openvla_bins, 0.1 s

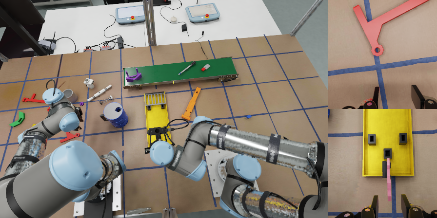R -21 199 840, -2 19 98, 99 -12 4, 34. L -494 92 975, -9 48 87, 1 -88 48, 47. Camera 1019, -2 -42 -91

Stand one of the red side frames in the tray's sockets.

128 128 128 128 128 128 98 124 132 130 129 118 120 137
